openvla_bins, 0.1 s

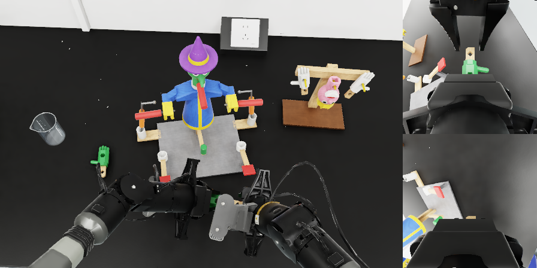R 88 152 722, -19 0 98, -16 99 -3, 34. L 23 143 752, 72 16 67, -16 98 -7, 25. Camera 824, 1 -49 -87

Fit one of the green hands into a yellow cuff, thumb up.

133 122 122 134 129 128 89 127 126 130 138 126 134 0
